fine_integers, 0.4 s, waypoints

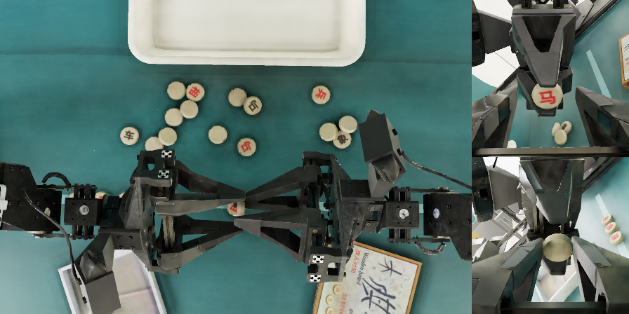R -29 -7 138, 1 100 -1, 71 -1 -70, 21. L -33 10 139, 0 -100 1, -70 0 -71, 44. Camera -10 2 863, 5 1 -100, 2 -100 -1
-2867,-684,13809,-14888,-6154,-6197,2122,-3274,1036,13903,7141,-17566,17699,4430

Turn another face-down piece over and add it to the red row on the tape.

-2893,-686,13809,-14887,-6149,-6188,1050,-3285,1109,13882,7145,-17554,17733,1110
